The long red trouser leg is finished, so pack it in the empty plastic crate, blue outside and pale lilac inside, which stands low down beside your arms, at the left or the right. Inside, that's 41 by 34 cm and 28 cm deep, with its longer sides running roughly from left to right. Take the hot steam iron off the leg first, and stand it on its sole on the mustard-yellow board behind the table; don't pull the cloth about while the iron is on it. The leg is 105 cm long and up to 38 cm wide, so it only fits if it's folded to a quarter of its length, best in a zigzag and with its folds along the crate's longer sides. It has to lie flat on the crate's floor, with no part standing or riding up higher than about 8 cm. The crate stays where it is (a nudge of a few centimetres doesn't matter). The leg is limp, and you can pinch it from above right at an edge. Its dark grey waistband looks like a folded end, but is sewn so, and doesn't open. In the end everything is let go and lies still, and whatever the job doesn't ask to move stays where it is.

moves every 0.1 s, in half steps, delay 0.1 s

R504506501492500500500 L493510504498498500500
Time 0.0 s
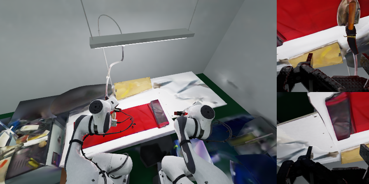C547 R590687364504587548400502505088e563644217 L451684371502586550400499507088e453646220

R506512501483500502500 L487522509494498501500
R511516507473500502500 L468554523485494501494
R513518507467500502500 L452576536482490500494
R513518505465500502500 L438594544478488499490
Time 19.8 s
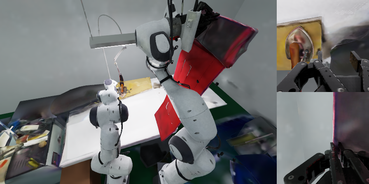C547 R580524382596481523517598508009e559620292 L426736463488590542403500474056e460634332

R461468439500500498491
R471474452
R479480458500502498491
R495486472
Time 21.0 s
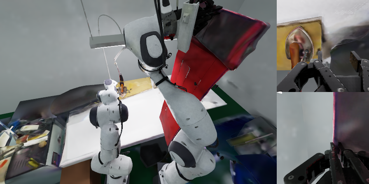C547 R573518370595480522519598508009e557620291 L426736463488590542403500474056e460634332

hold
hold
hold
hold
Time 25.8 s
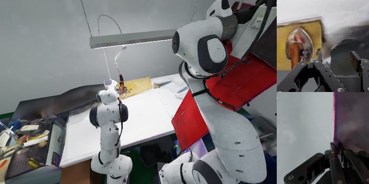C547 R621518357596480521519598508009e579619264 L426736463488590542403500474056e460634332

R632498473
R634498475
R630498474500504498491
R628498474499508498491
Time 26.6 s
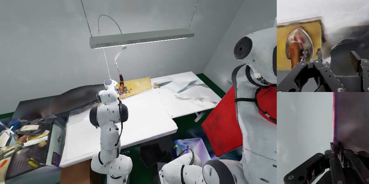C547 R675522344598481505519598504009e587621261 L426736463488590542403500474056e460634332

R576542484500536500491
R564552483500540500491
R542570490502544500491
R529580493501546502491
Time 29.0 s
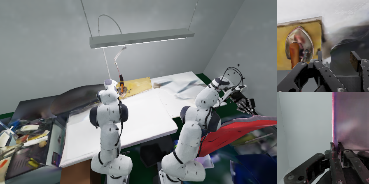C547 R690654337512503401502600503009e594643331 L426736463488590542403500474056e460634332

R499606454504498499491
R501608447504498499491
R501596436
R504584435504500499491
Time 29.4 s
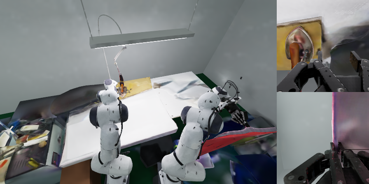C547 R690674327512505401502600506009e593640328 L426736463488590542403500474056e460634332

R504572435
R501560438504498499491
R501544447
R502534451
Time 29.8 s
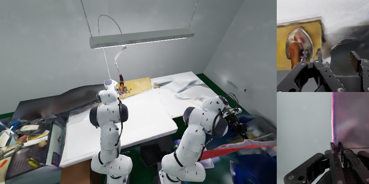C547 R691692312512509401502600509009e593636322 L426736463488590542403500474056e460634332

R502516467
R503508480
R501496496
R500494500
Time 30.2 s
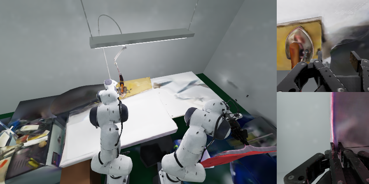C547 R691695306512509401502600509009e594634320 L426736463488590542403500474056e460634332

R500494502
R500494502
R501492502
R501492502
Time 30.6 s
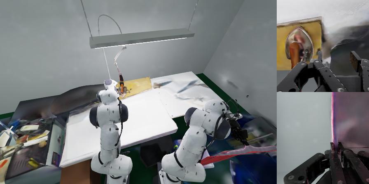C547 R691695306513509401502600509009e594634320 L426736463488590542403500474056e460634332

R500494502
hold
hold
hold
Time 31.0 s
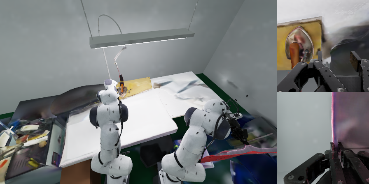C547 R691695307513508401503600509009e593634320 L426736463488590542403500474056e460634332

hold
hold
hold
hold
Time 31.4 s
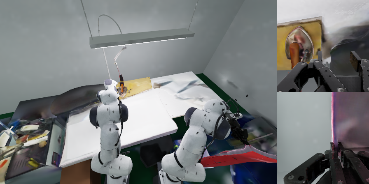C547 R691694307513508401502600509009e593634320 L426736463488590542403500474056e460634332

hold
hold
hold
hold
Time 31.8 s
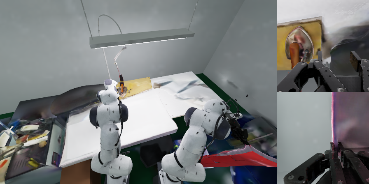C547 R691694307513508401502600509009e593634320 L426736463488590542403500474056e460634332

hold
hold
hold
hold
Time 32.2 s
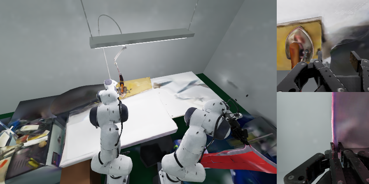C547 R691694307513508401503600509009e593634320 L426736463488590542403500474056e460634332

hold
hold
hold
hold
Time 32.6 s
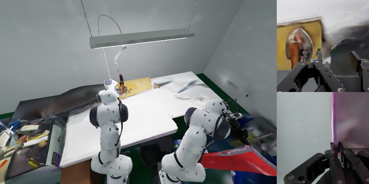C547 R691694307513508401503600509009e593634320 L426736463488590542403500474056e460634332

hold
R496518507506500501491
R492536515510502502491
R484560533510504500491
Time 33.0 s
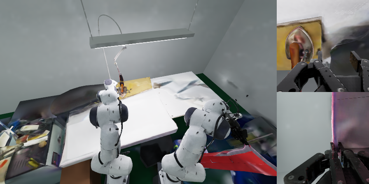C547 R690698308512512402501599512009e594635322 L426736463488590542403500474056e460634332

R479572544508504500491
R479570561512504501491
R480556565518506502491
R484536572522510501491
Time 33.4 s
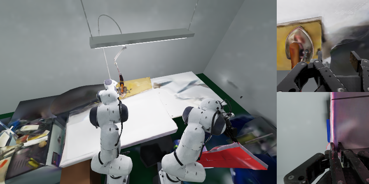C547 R687710318510518402501598518009e595640327 L426736463488590542403500474056e460634332

R486530573520510501491
R487520577518512500491
R487518579518516500491
R490516576518516500491
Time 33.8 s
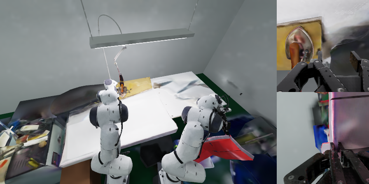C547 R683715334503532405503595533009e597646332 L426736463488590542403500474056e460634332

R494518575518512500491
R495518571518510500491
R496514567519508498491
R504514561519506498491
